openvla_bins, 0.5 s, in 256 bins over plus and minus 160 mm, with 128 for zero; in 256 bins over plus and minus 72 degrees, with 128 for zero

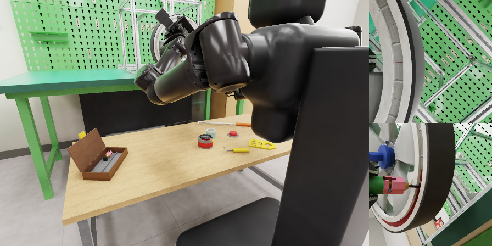R 60 -303 1078, -83 -53 20, -55 84 -6, 22. L -92 -471 1030, -40 -40 83, 67 -74 -3, 3. Camera 120, 0 -94 -33

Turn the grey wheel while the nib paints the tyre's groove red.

128 128 128 128 128 128 20 141 115 129 128 128 128 5
